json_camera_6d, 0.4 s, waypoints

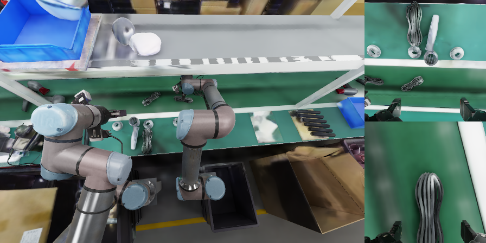R 15 -218 1096, -6 40 91, -16 90 -40, 87. L -321 -37 600, -8 -12 99, -99 8 -7, 87. Camera 988, 6 -40 -92
{"right": {"position": [0.015, -0.218, 1.096], "rotation": [0.984, 0.175, -0.011, -0.165, 0.900, -0.404], "gripper": 0.087}, "left": {"position": [-0.321, -0.037, 0.600], "rotation": [0.075, 0.990, 0.121, -0.994, 0.084, -0.066], "gripper": 0.087}}

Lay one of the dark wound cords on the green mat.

{"right": {"position": [0.009, -0.199, 1.148], "rotation": [0.985, 0.175, -0.011, -0.164, 0.900, -0.404], "gripper": 0.088}, "left": {"position": [-0.321, -0.037, 0.600], "rotation": [0.075, 0.990, 0.121, -0.994, 0.084, -0.066], "gripper": 0.088}}
